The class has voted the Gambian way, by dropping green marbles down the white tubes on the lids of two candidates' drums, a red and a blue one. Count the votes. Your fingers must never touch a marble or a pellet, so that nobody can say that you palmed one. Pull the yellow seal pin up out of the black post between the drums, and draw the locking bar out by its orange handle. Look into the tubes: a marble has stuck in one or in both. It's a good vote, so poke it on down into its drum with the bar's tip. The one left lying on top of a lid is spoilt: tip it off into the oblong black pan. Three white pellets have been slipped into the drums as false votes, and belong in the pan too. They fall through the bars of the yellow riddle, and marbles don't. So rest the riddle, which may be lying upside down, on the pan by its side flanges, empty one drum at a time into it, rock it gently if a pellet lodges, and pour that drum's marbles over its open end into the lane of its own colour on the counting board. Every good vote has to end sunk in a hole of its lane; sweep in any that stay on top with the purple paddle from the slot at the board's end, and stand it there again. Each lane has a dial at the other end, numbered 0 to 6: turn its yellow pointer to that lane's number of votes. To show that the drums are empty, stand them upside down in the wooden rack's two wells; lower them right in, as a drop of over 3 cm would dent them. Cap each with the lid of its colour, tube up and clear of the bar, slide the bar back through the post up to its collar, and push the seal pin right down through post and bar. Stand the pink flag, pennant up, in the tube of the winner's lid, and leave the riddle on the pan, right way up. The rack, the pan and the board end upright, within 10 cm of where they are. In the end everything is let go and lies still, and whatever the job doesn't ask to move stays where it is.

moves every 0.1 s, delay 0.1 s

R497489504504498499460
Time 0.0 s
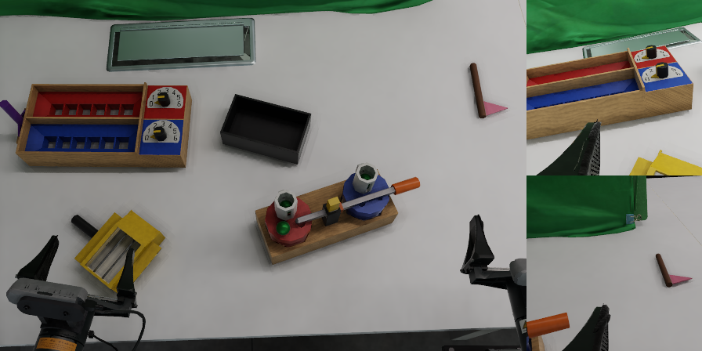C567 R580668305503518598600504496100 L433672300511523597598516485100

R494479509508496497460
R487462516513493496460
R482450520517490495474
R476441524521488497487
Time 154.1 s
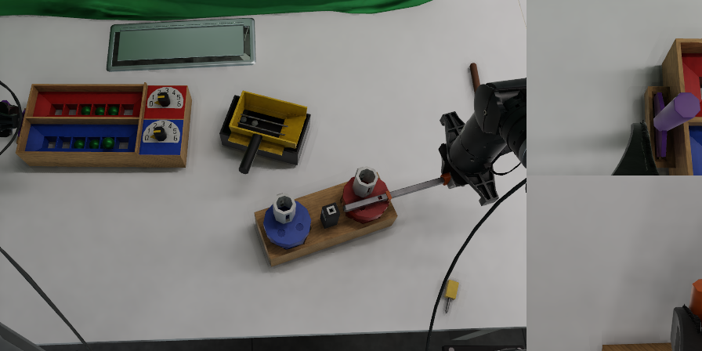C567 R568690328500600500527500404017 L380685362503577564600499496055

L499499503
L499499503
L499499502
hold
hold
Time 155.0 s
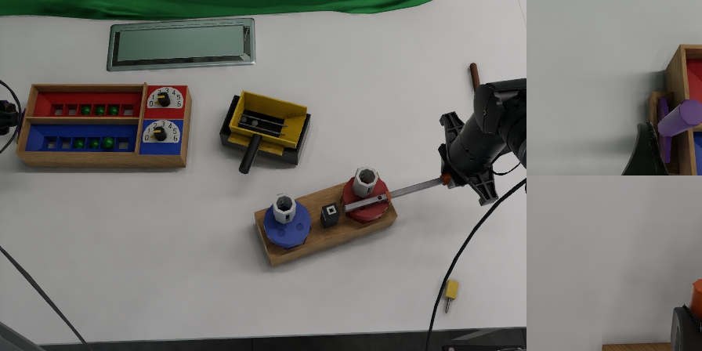C567 R568690328500600500527500404017 L380686364502576565600500497046

R494501499500502499490 L503515512
R493500499 L502513512
R492500499 L501512511
R492500498 L501507507
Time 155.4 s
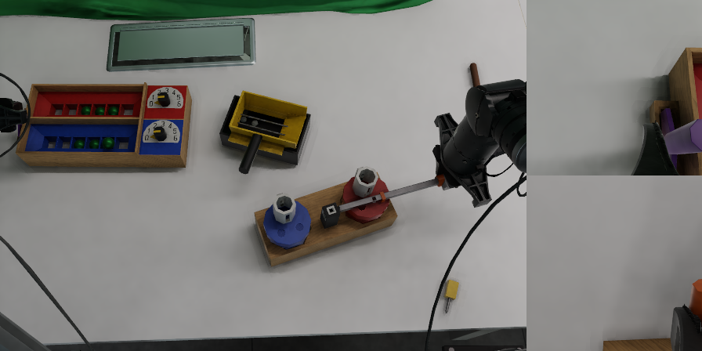C567 R566690328501600500525500403017 L380691368503577564600500496042

R491500498 L501503503
R493500498
R493500498
R494500498
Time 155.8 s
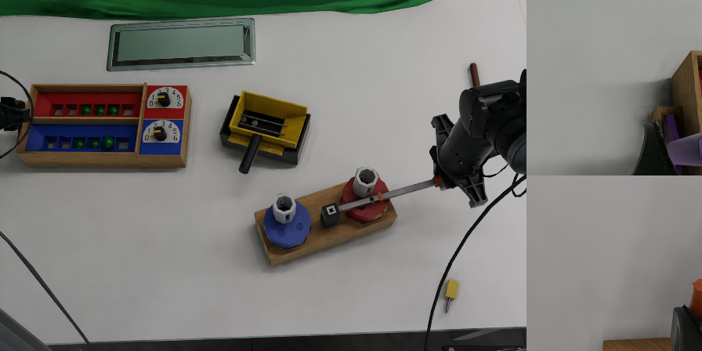C567 R565690328502600501526500403017 L380692369503577564600500496042

R494500498
R494500498
R494500499
R494500499
R494500499
R495500499
R495500499
R495500499
R501499500 L500499500501500500464
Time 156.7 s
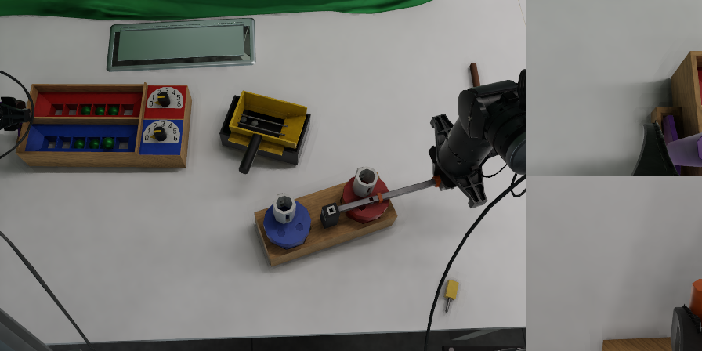C567 R565690328503600501526500403017 L380692369503577564600500496042

R507499502 L500500500500500500464
R512499503500500502490 L500500500500500500479
R516499504 L500500499500499499493
R512499503 L500500499500500500493
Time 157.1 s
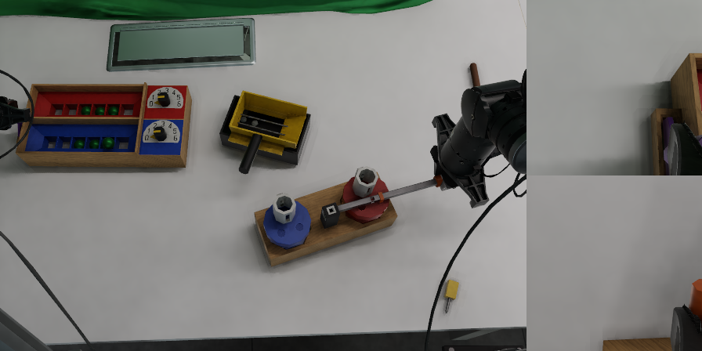C567 R566690328501600500525500403017 L380692369503577564600500496014

R505499502 L500501499500500500493
R501499501 L500492499
R502499502 L500483499
R502499502 L500471499
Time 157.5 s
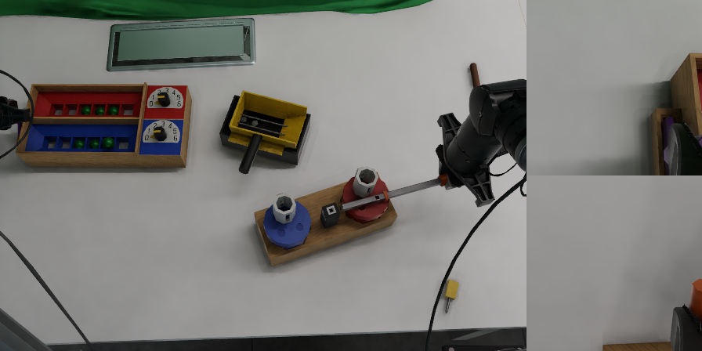C567 R567690328500600500525500403017 L380691369503577564600500496014

R503499502 L500461500
R502499502 L502456499
R502499502 L504455497
R502499501 L526469489
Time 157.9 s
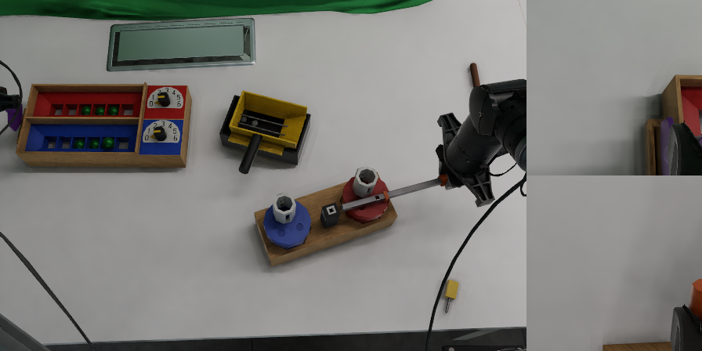C567 R567690328500600500525500403017 L380680369503576565600500496014

R502499501 L547482483
R502499501 L565493479
R501499501 L571497477
L565499479
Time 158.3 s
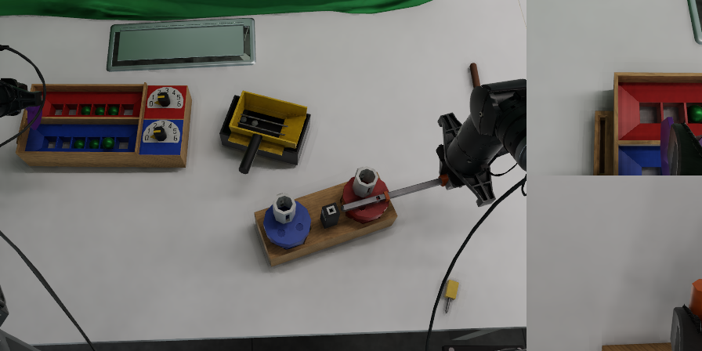C567 R568690328501600500526500403017 L397674365504577564600499495014

L558501481
L535508489
L516514495
L502511499
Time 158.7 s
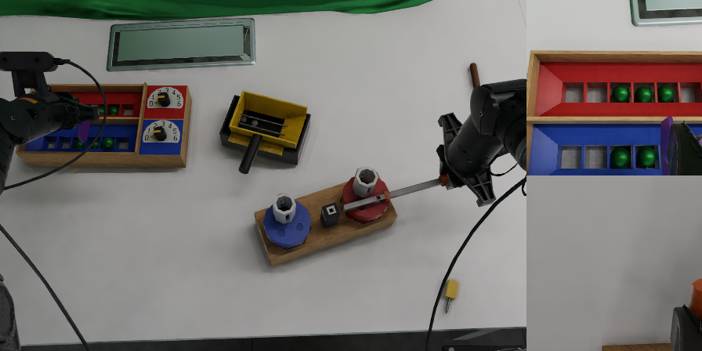C567 R568690328501600500526500403017 L416676359504577563600499495014

L498504500
hold
hold
hold
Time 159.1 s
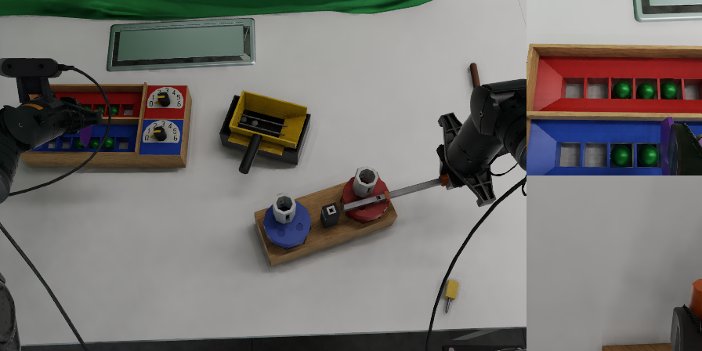C567 R568690328500600500526500403017 L415678359502577564600500496014

R498500500 L500506501
R496501500 L500511501
R493501499 L501516501
R490500498 L501519501
R488500497 L503518501
